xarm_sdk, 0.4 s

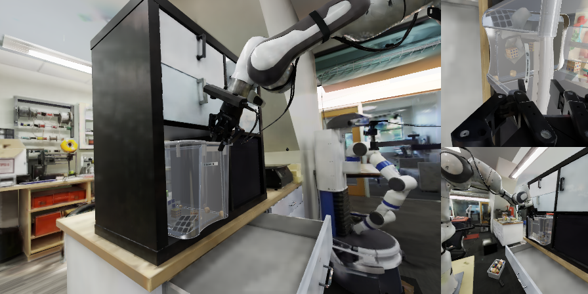R 734 20 319, 53 1 -85, 85 1 53, 38. Camera 376 518 284, 57 -82 4, -82 -57 -6
arm.set_servo_cartesian([734.3, 20.2, 318.6, 148.3, -0.5, 90.7])
arm.set_gripper_position(370)

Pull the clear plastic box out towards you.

arm.set_servo_cartesian([743.2, 20.6, 318.5, 148.4, -0.2, 91.2])
arm.set_gripper_position(0)
